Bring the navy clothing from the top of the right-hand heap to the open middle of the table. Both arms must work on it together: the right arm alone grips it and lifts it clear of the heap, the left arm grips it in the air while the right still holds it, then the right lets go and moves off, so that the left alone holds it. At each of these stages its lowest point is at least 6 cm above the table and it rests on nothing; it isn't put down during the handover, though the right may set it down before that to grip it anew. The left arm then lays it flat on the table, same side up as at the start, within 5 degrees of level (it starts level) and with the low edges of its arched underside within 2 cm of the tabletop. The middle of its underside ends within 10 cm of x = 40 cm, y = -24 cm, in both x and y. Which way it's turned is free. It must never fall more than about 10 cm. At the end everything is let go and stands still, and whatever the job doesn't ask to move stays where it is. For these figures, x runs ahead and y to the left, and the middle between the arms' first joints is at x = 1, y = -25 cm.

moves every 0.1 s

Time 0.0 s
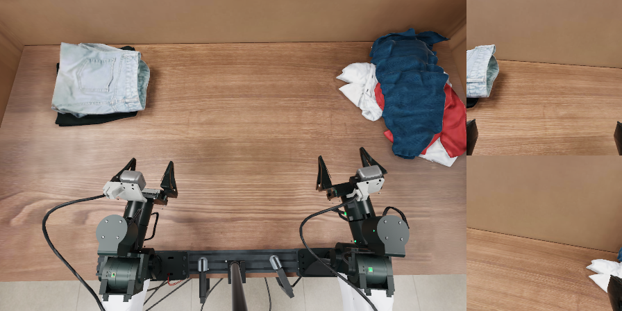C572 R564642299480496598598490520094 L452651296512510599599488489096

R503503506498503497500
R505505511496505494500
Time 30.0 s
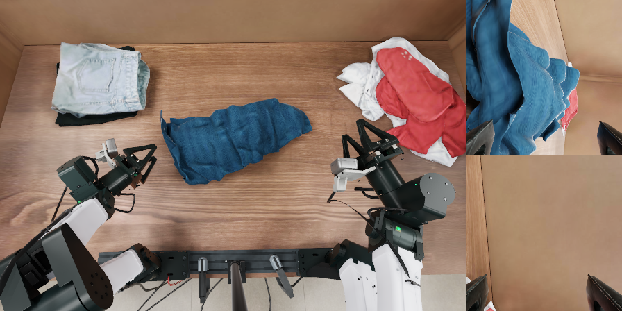C572 R566632310459505591507401509065 L447667307563528572526405514073

L495467501498491493500
L496481501497494493500
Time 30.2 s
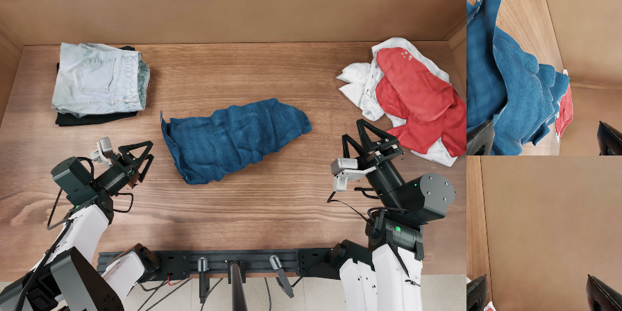C572 R566632310459505591507401508065 L447664307560528575524404516073

L498488501498497494500
L498488500500498496500
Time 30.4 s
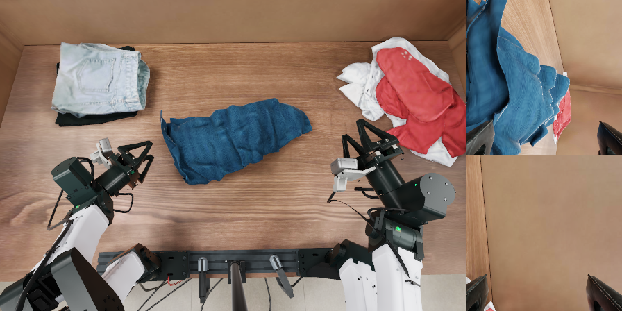C572 R566632310459505591507401508065 L446664307559529575522404519073

L499487500501499497500
L499486501502499497500
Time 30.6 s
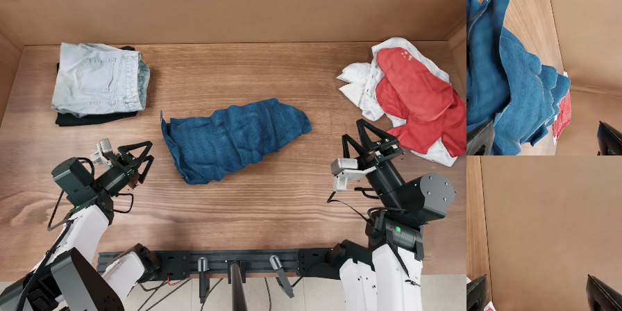C572 R566632310459505591507401508065 L446664307559529575522404520073

L499485501502499497500
L499485501502500497500
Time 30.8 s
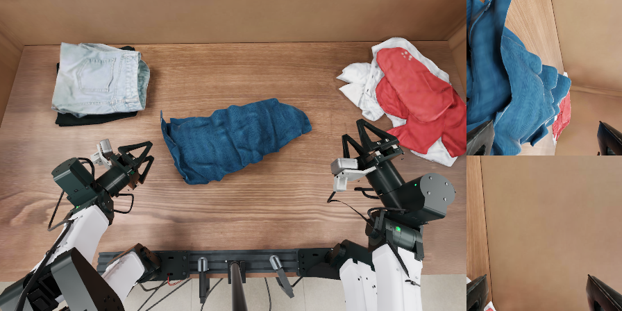C572 R566632310459505591507401508065 L446665307559529575521404521073

L499484501503500498500
L499484502503500498500
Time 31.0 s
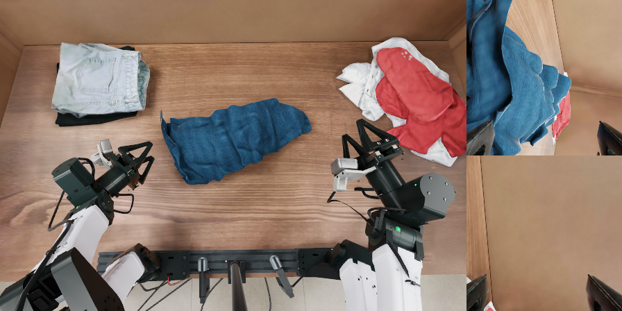C572 R566632310459505591507401508065 L446665307559529575521404521073

L499484502504500498500
L499484502504500498500
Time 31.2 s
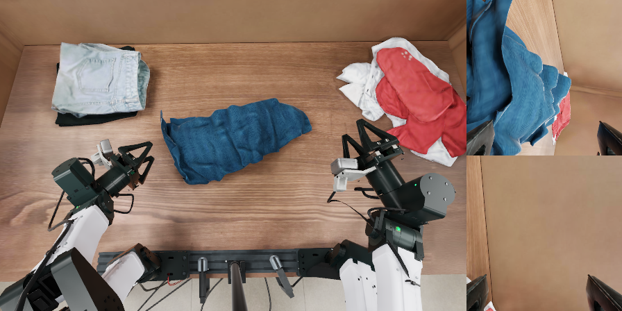C572 R566632310459505591507401508065 L446665307559529575521404521073

L499484502504500498500
L499484501503500498500
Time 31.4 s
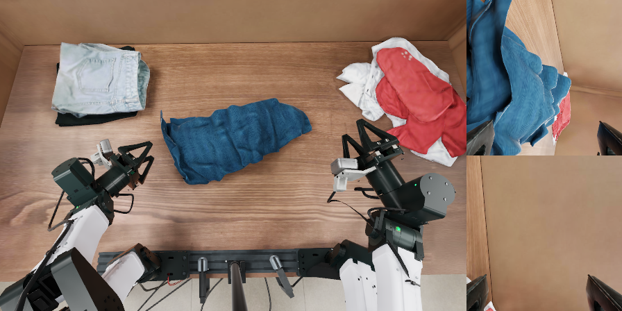C572 R566632310459505591507401508065 L446665307559529575521404521073

L499484501503500498500
L499484502503500498500
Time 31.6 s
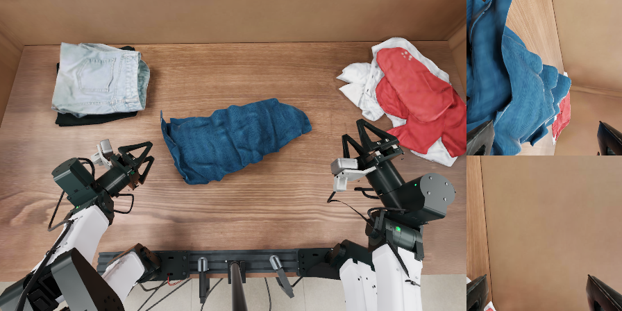C572 R566632310459505591507401508065 L446665307559529575521404521073

L499484502504500498500
L499484502504500498500
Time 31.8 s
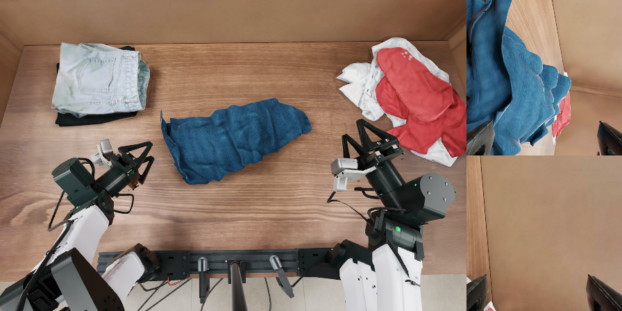C572 R566632310459505591507401508065 L446665307559529575521404521073

L499484502503500498500
L499484502503500498500
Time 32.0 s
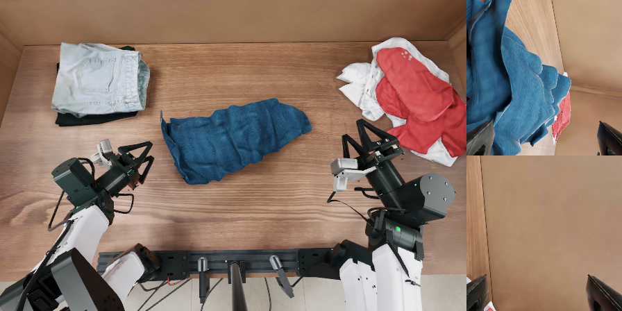C572 R566632310459505591507401508065 L446665307559529575521404521073

L499484502503500498500
L499484502503500498500
L499484502503500498500
L499484502503500498500
L499484502503500498500
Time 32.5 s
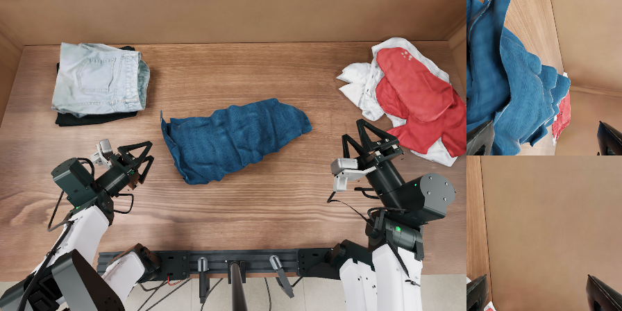C572 R566632310459505591507401508065 L446664307559529576521404520073

L499486502503500498500
L499489502502501498500
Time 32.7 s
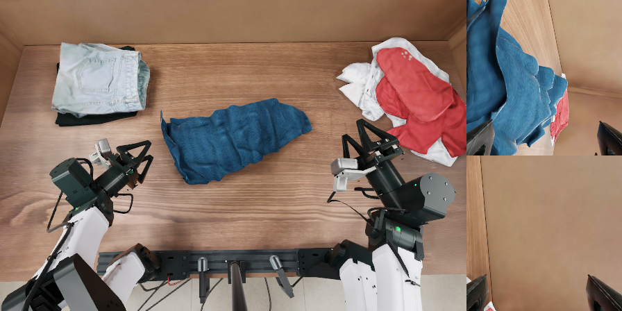C572 R566632310459505591507401508065 L446663307558528576520404520073

L500491501
L500491502503501499500
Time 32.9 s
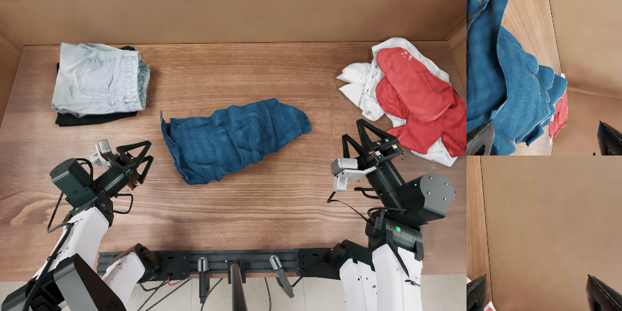C572 R566632310459505591507401508065 L446663307559528576519404521073

L500491503503501500500
L500491502503501500500
